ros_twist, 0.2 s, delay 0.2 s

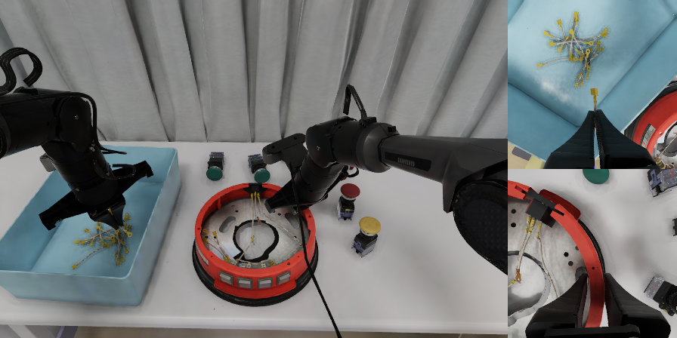R 452 -102 62, 32 12 -94, 47 -88 5, 18. L 366 209 122, 12 -2 -99, 60 -79 9, 1. Camera -2 -16 552, 75 0 -66, -1 -100 -1

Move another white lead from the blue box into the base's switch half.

right_twist: {linear: {x: 0.000, y: 0.000, z: 0.000}, angular: {x: 0.00, y: 0.00, z: 0.00}}
right_gripper: {position: 0.013}
left_twist: {linear: {x: -0.002, y: 0.002, z: -0.002}, angular: {x: 0.01, y: 0.01, z: 0.00}}
left_gripper: {position: 0.000}
